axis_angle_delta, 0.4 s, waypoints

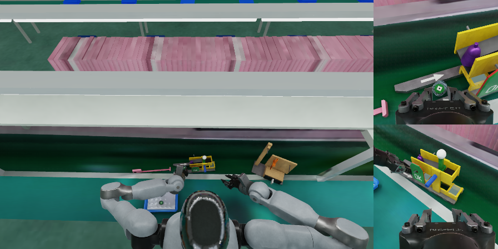R 345 -169 186, 51 44 -74, 65 -76 0, 37. L 469 88 34, 64 -14 -75, -21 -98 -1, 27. Camera -81 37 1383, 57 3 -82, 2 -100 -2

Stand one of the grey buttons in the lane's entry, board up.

right position: 0.0 0.0 0.0; rotation: 0.18 0.90 -0.40 0.1; gripper: 3.8
left position: 0.5 -0.3 -0.6; rotation: -0.73 0.68 -0.10 0.6; gripper: 2.3
